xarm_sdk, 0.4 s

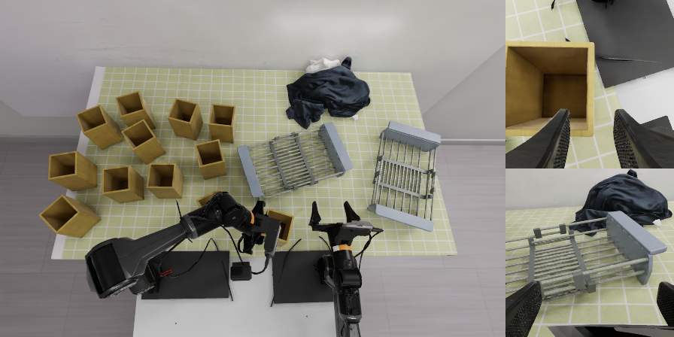R 182 -294 129, 97 0 -23, -1 -100 -7, 100. L 98 -74 174, -16 -46 -87, -95 32 1, 31. Camera 3 0 982, 35 -5 -94, -4 -100 4
right.set_servo_cartesian([182.2, -293.9, 129.2, -164.0, -76.0, -16.3])
right.set_gripper_position(850)
left.set_servo_cartesian([97.6, -73.7, 173.6, 179.6, -29.3, -108.3])
left.set_gripper_position(262)

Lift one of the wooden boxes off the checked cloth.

left.set_servo_cartesian([95.5, -79.9, 166.2, 179.5, -29.4, -108.2])
left.set_gripper_position(253)
